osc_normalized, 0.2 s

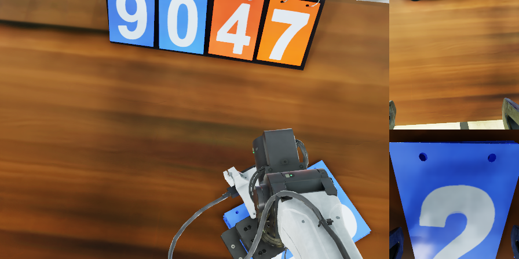R 270 -152 34, -2 -1 -100, 64 -77 0, 98. L 276 283 323, 49 2 -87, 2 -100 -1, 98. Camera 96 -60 861, 37 6 -93, 18 -98 1

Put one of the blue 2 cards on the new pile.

[0.002, 0.001, -0.001, 0.000, 0.000, 0.000, -0.99, 0.000, 0.000, 0.000, 0.000, 0.000, 0.000, -1.00]
